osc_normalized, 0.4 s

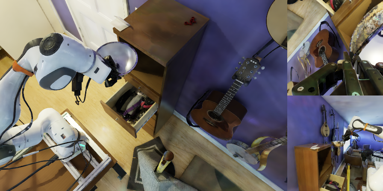R 348 -174 657, 48 -11 -87, 64 72 26, 10. Camera 108 -554 1327, 33 31 -89, 69 -72 0

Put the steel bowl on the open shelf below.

[0.020, -0.004, -0.302, -0.004, -0.001, 0.001, 0.99]
